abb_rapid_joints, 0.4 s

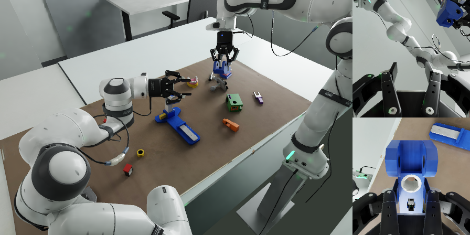R joints 9 -4 3 -102 24 80 -97, 414 -194 309, -42 31 -86, 87 40 -28, 37. L joints 64 52 -99 -125 -41 111 -36, 365 60 338, -55 -84 -2, 65 -44 62, 55. Camera -175 522 868, 57 -42 -70, -59 -81 0
T_ROB_R: MoveAbsJ [9.2,-4.0,3.2,-102.5,24.0,80.1,-97.0], vmax, fine, tool0;
T_ROB_R: g_MoveTo 37.1;
T_ROB_L: MoveAbsJ [64.3,51.6,-99.2,-125.5,-40.7,111.4,-35.6], vmax, fine, tool0;
T_ROB_L: g_MoveTo 54.7;

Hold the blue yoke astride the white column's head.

T_ROB_R: MoveAbsJ [11.3,-1.5,5.0,-97.1,28.2,75.8,-100.4], vmax, fine, tool0;
T_ROB_R: g_MoveTo 0.0;
T_ROB_L: MoveAbsJ [64.5,51.4,-99.3,-125.4,-40.6,111.3,-35.8], vmax, fine, tool0;
